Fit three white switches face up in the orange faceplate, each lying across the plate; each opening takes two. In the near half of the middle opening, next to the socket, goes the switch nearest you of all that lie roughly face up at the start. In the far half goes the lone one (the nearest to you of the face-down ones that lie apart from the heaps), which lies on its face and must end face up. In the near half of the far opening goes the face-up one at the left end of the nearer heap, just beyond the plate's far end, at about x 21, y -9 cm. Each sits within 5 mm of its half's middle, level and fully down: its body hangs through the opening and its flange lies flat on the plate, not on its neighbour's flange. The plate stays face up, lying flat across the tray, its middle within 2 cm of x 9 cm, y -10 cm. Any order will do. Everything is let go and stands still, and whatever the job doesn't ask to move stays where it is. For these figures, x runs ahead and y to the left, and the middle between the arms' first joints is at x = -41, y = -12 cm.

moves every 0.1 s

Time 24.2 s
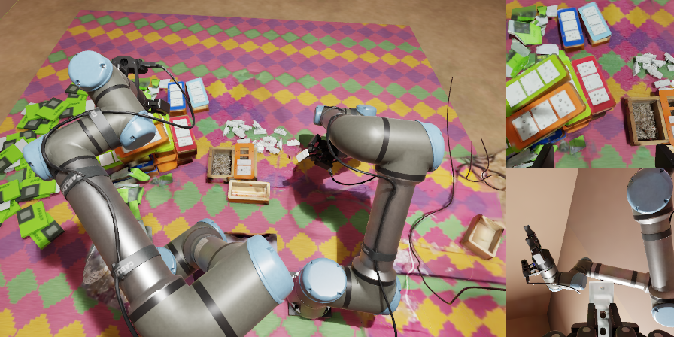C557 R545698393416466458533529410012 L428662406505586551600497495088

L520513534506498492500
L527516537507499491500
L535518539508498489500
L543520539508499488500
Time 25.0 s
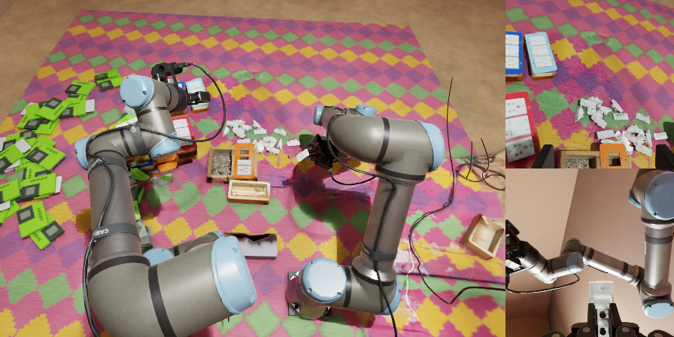C557 R545698393416466458533529410012 L460675431529570565594466494088

L578524511504503480500
L581525501503503479500
L582523492501504479500
L582522483499505480500
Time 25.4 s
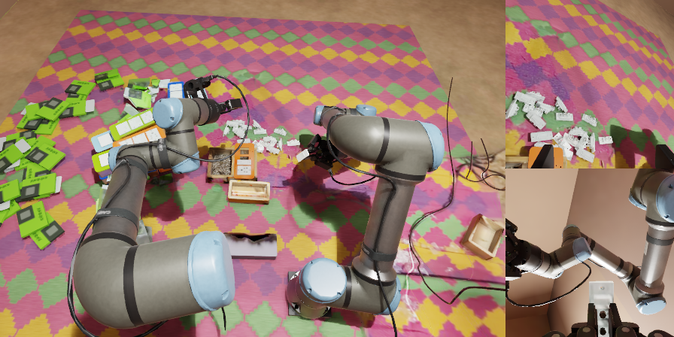C557 R545698393416466458533529410012 L489684430549557566582444489088

L581520474498507480500
L577519465497508480500
L572517459496508481500
L566516454494508483500
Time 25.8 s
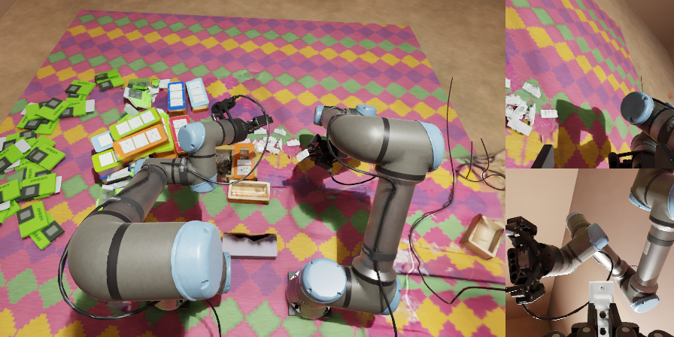C557 R545698393416466458533529410012 L516690418567546558564425485088

L558513452494508485500
L550512451494508486500
L542509454494507488500
L535508458494506490500
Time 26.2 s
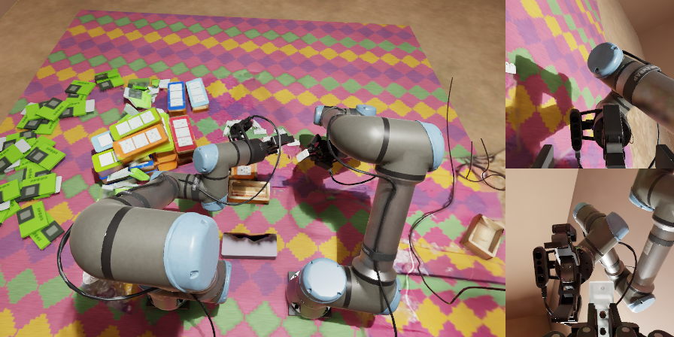C557 R545698393416466458533529410012 L534694400579538548549414485088

L527506465495505492500
L519505473496504494500
L511503484497503497500
L505501492
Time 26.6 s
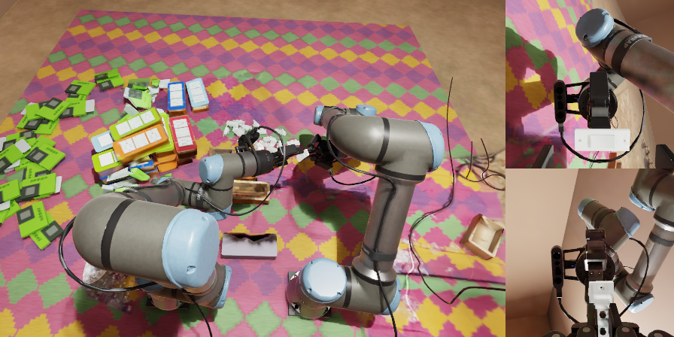C557 R545698393416466458533529410012 L540695392584534543543411488088

L501501498
hold
hold
hold
L502501501501500500477
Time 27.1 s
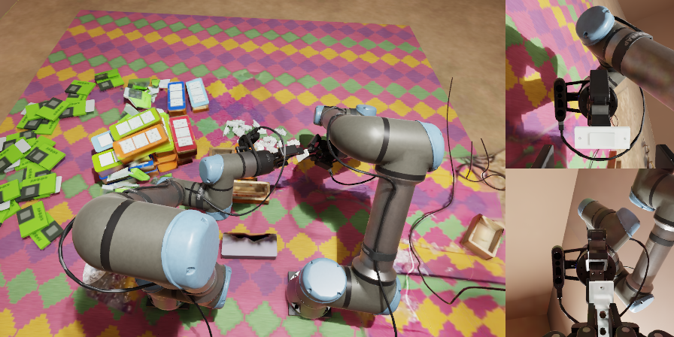C557 R545698393416466458533529410012 L540695391584534542543411488087

L504501502501500500477
L506502503501500500478
L505502504500500500494
L505502504
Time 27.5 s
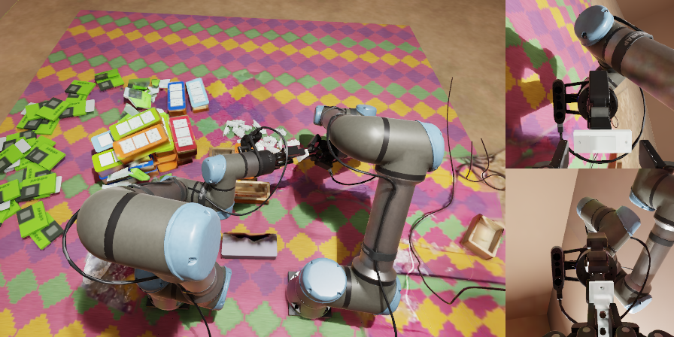C557 R545698393416466458533529410012 L542696392584534543543411487064

L504501503
L504501502
L503501502
L503501502
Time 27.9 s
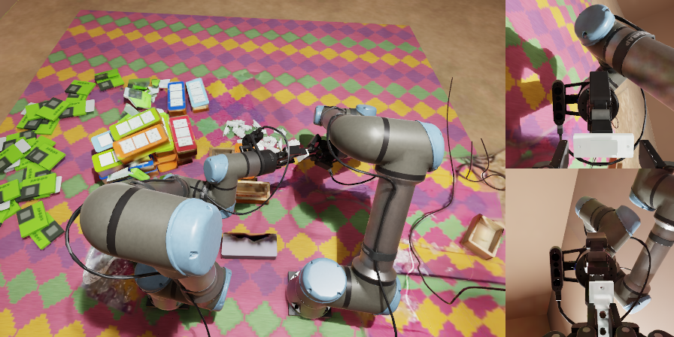C557 R545698393416466458533529410012 L543697393584534542543411487064

L503501502
L503501501
L503501501
L503501501
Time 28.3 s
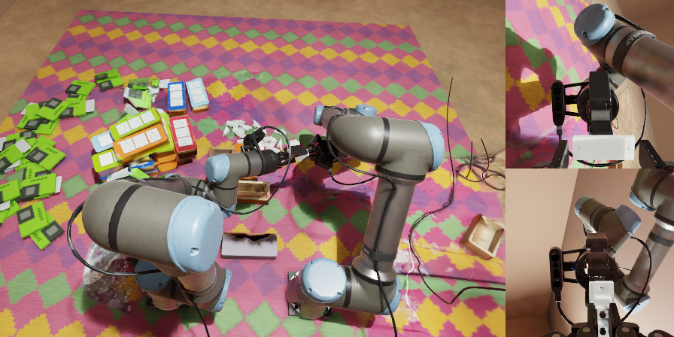C557 R545698393416466458533529410012 L544697393584534542543411487064

L503501502
L502501502
L502501502
L502501501
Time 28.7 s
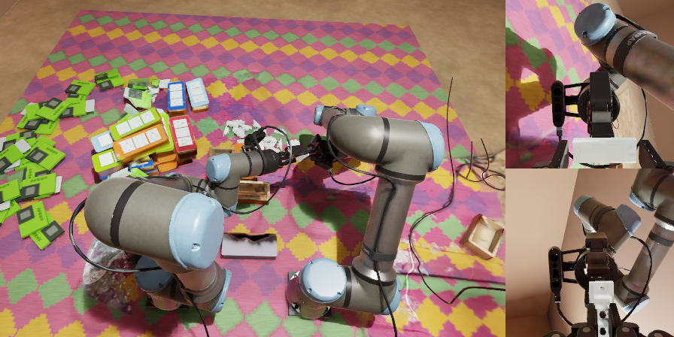C557 R545698393416466458533529410012 L544698394584534542543411487064

L503501501
L503500501
L503501502
L502500501
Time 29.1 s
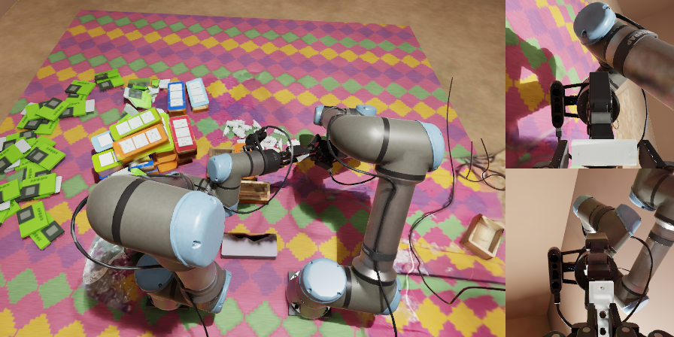C557 R545698393416466458533529410012 L545698394584534542543411487064

hold
hold
hold
R500500500500500500532 L500499500500500500460
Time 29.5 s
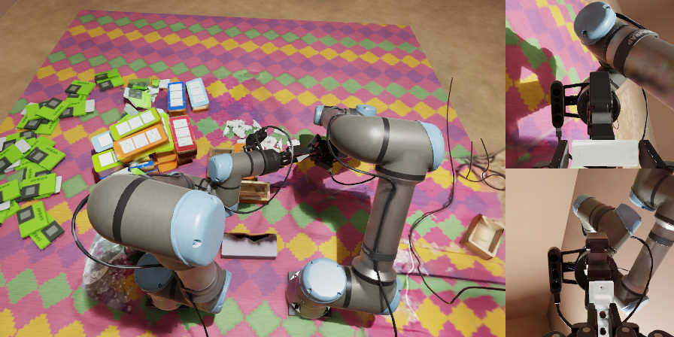C557 R545698393416466458533529410012 L546698394584534542543411487064

R500500500500500500532 L500500500501500500460
R500500500500500500532 L500500500501500500460
R500500500500500500521 L500500500500500500460
R500500500500500500510 L500501500499500501460
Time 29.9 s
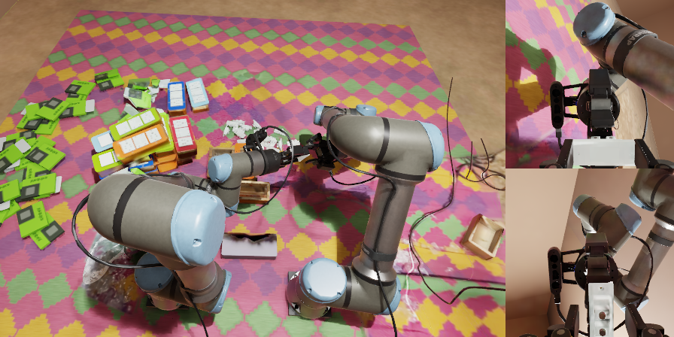C557 R545698393416466458533529410044 L546698394584534543543411487056

L500500500500500500460
hold
hold
hold
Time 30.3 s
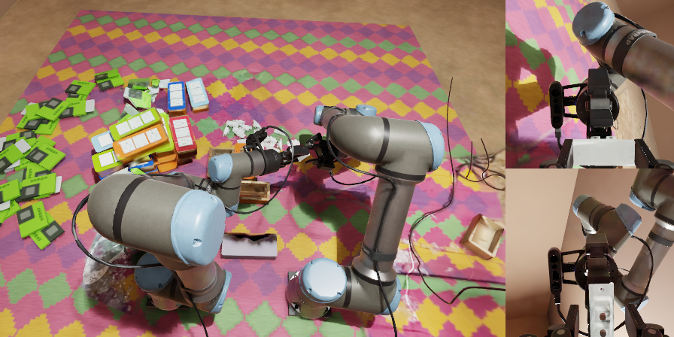C557 R545698393416466458533529410044 L546698394584534543543411486056

hold
R507501505
R524505516502500497500
R546510528504500494500
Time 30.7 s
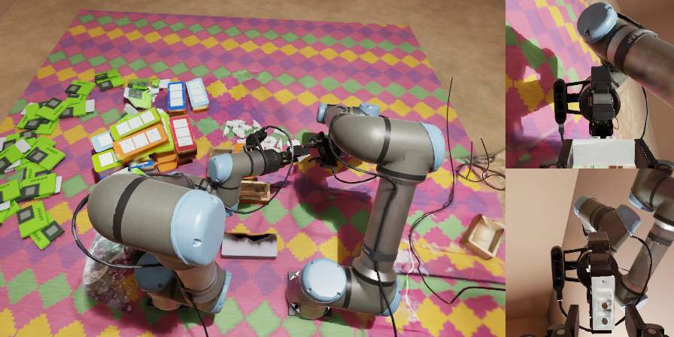C557 R548698395416467458534529410044 L546698394584534543543411486056

R561514533506500490500
R562514529505500490500
R546510519504500492500
R523505509502500496500
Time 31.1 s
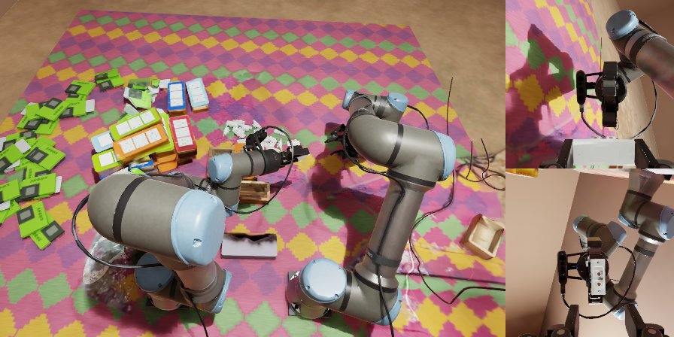C557 R569703405413480456537531412044 L546698394584534543543411486056

R506502502
hold
hold
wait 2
L500501502500499501490
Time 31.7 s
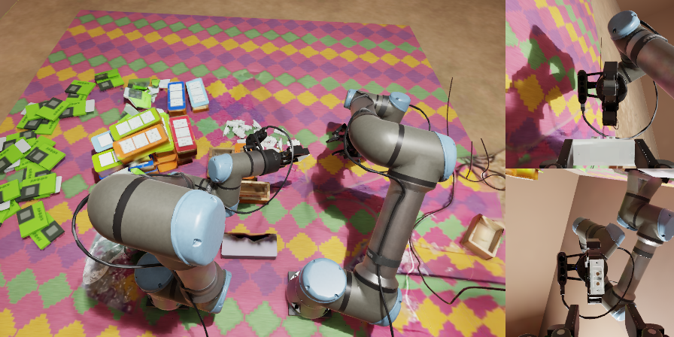C557 R571703406412481456537531413044 L546698394584534543543411486056

L498506509499498503490
L496512519497497506490
L492519528496497508490
L488525536495496511490
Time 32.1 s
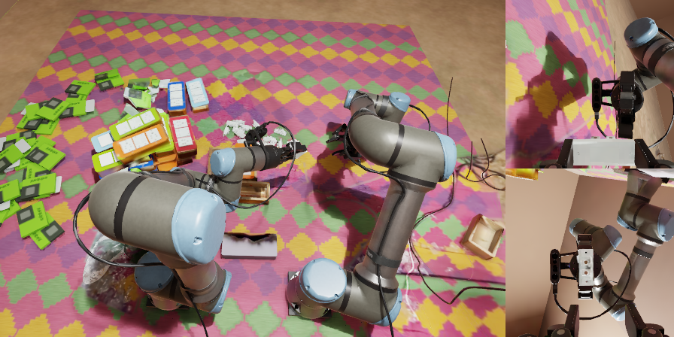C557 R571703406412481456537531413044 L544703401579542545550414491056

L484532541494495514490
L481536543493495517490
L477540543492496519490
L472542540491497521490
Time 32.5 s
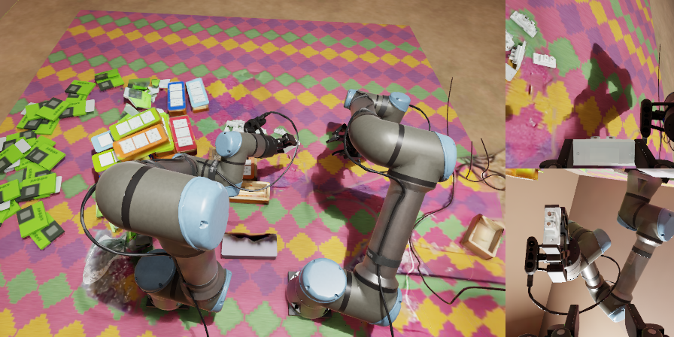C557 R571703406412481456537531413044 L538714415568559545565424500056

L468544537490498523490
L464544531488500524490
L461541525487502524490
L458538518487503523490
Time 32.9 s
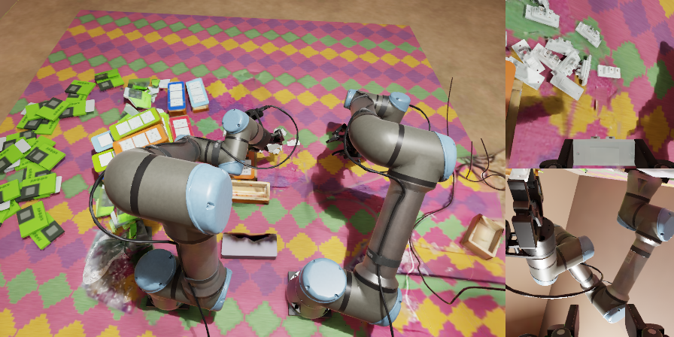C557 R571703406412481456537531413044 L523731428543584534587451510056

L457533512487504523490
L458529507486506522490
L459522502486507521490
L461518499486508518490
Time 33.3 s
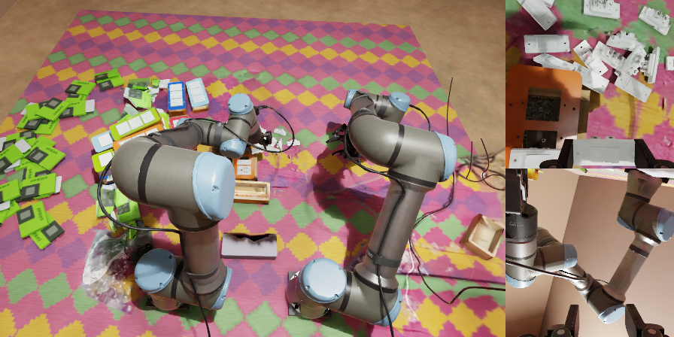C557 R571703406412481456537531413044 L508741430520597516597478509056

L464512496487508516490
L469508496488507513490
L475505495490506511490
L481503496493505508490
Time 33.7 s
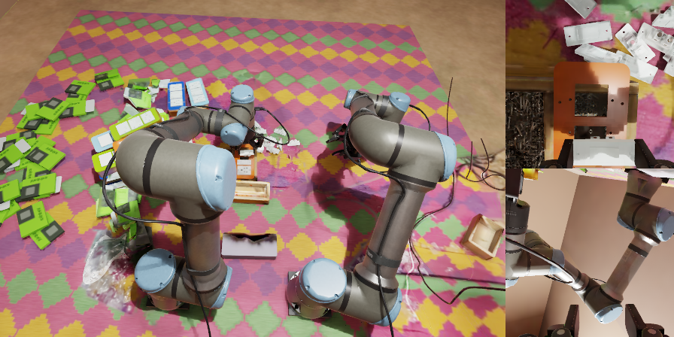C557 R571703406412481456537531413044 L497743429504600502600496503056

L489502497495504505490
L495501499498502502490
hold
hold
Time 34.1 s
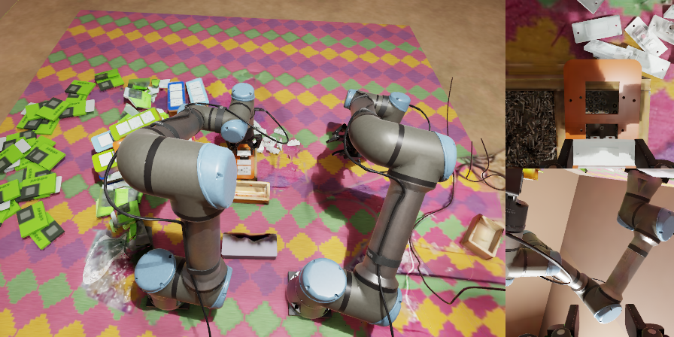C557 R571703406412481456537531413044 L495743428501600499600499501056

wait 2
L500503500
L500505500
L501507500
L501506501
L501506501
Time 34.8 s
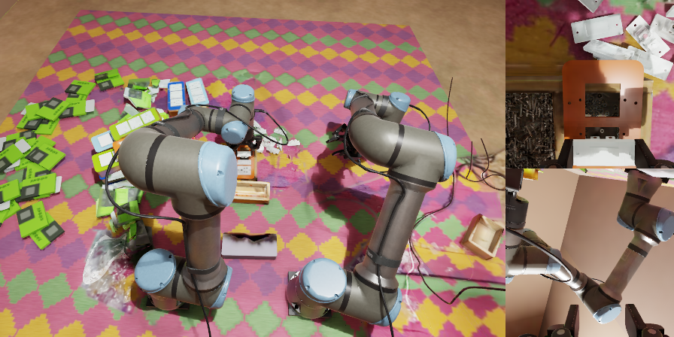C557 R571703406412481456537531413044 L495745428501600499600499500056

L501505500
L501503500
L500503499
L500503500
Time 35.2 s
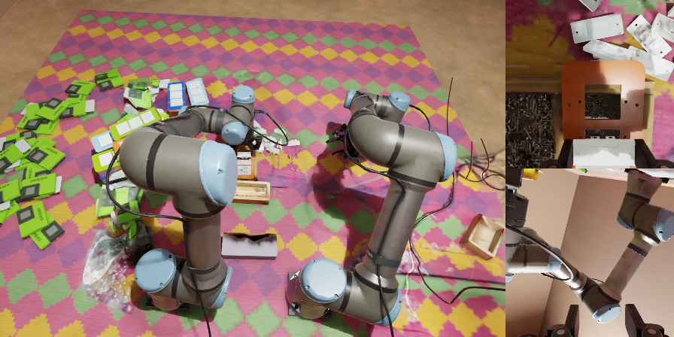C557 R571703406412481456538531413044 L495747428501600499600499500056

L501504500
L501503500
L501503500
L500503499
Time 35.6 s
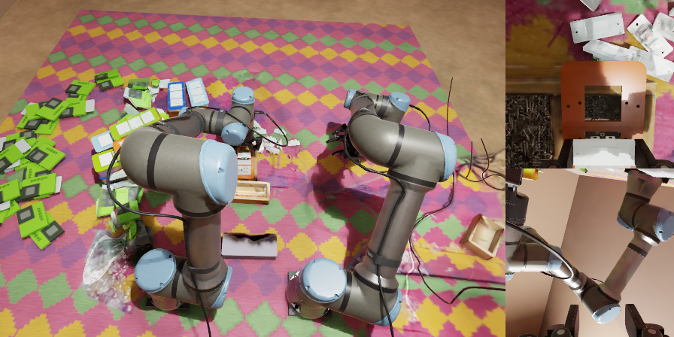C557 R571703406412481456537531413044 L495748429501600499600499500056

L500503500
L500503499
L501503500
L501503500
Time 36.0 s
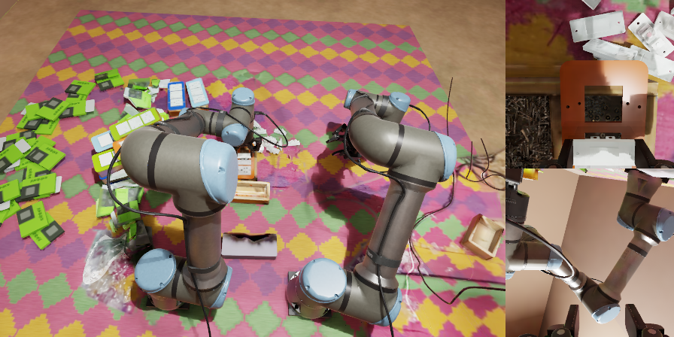C557 R571703406412481456538531413044 L495749428501600499600499500056

L501504500
L501503500
L501503500
L501501500
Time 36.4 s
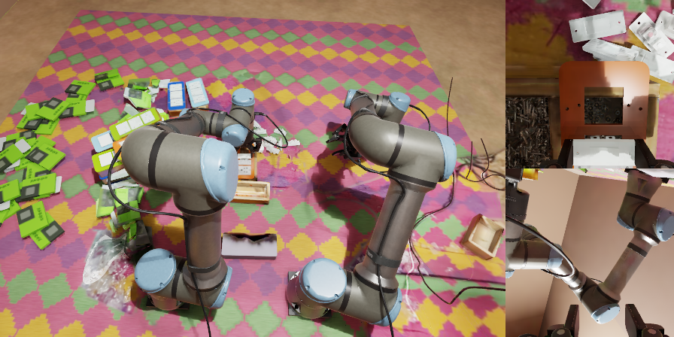C557 R571703406412481456538531413044 L495749429501600499600499500056

L500501500
L500500499
hold
L501501500
L501501500
L501502500
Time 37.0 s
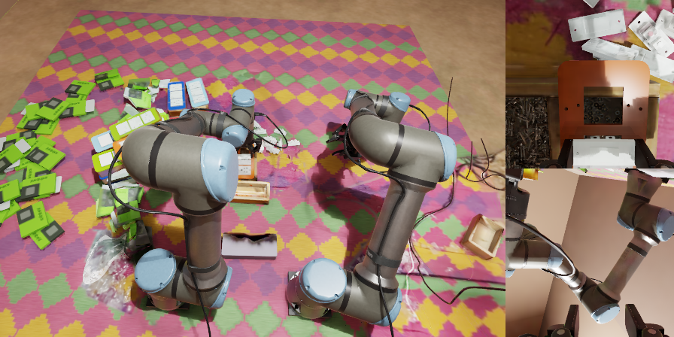C557 R571703406412481456538531413044 L495750428501600499600499500056

L500503500
L500504500
L500504500
L500502501
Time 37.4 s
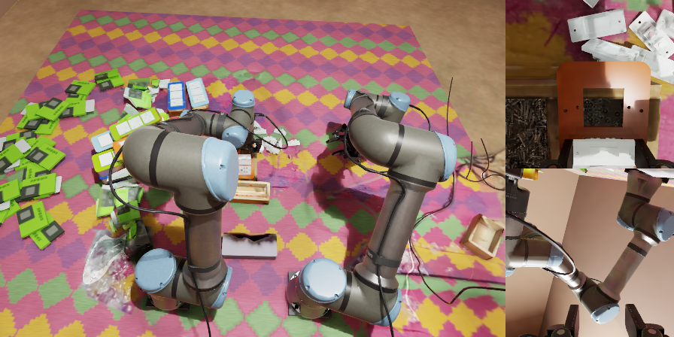C557 R571703406412481456538531413044 L496751429501600499600499500056

L500501502
L500501502
L500502502
L500502501
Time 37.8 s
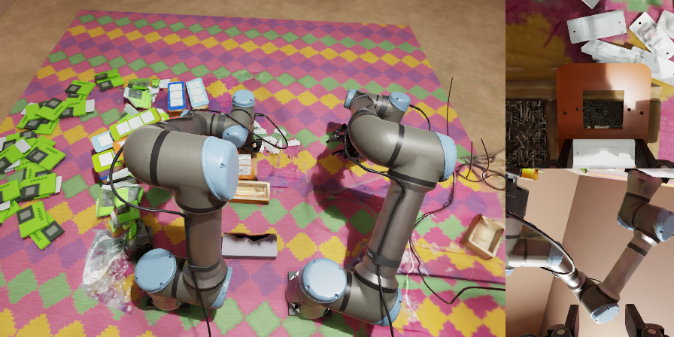C557 R571703406412481456538531413044 L496751429501600499600499500056

L500502501
L500502501
L499503501
L499503500
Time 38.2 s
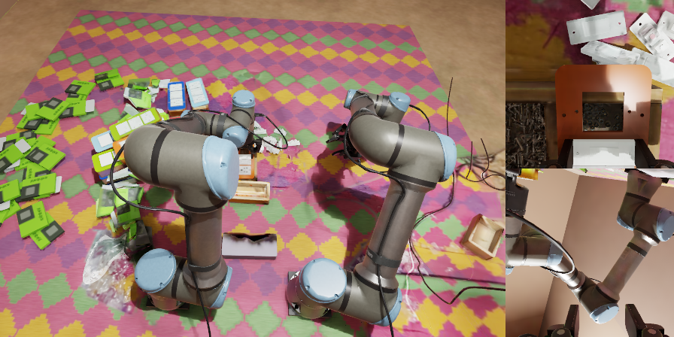C557 R571703406412481456538531413044 L496752429501600499600499500056

L499502500
hold
hold
hold
L500500500500500501514
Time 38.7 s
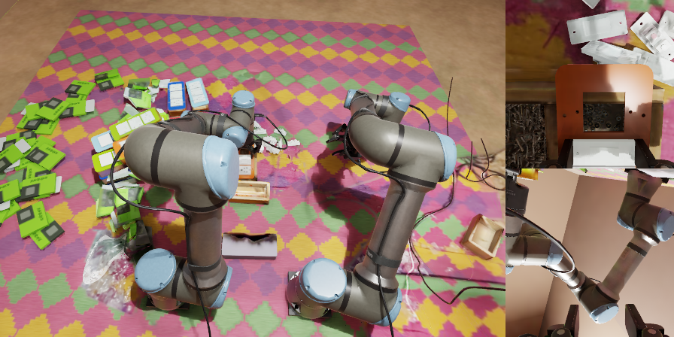C557 R571703406412481456538531413044 L495752429501600499600499500056

L500500500500500501512
L500500500500500500512
L501500500500500500506
L500494500
